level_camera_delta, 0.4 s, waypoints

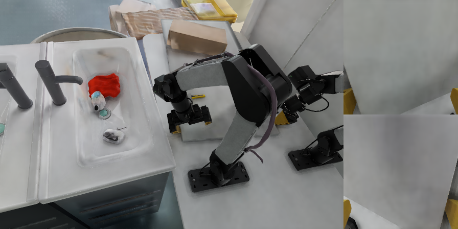R 455 626 462, -51 86 -6, 85 52 8, 94. L 145 632 408, 41 91 4, 90 -41 12, 94. Camera 663, 9 81 58, 99 -11 0

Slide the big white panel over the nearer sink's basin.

R481474492498496507501 L533475509507499482500
